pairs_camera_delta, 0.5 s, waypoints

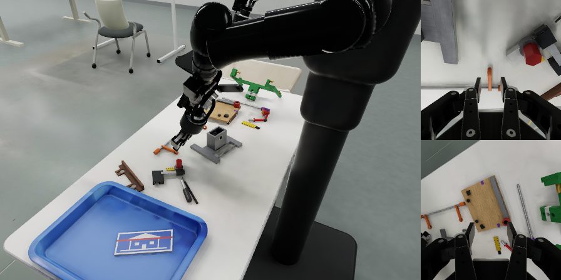R 82 -336 1196, -28 82 49, 73 -15 66, 53. L -108 18 1015, -40 55 74, -54 51 -67, 34. Camera 677, 1 -80 -60

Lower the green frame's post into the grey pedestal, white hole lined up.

R: position x=+0 y=+0 z=+0 grip=-2 | L: position x=-1 y=+1 z=+2 grip=-1
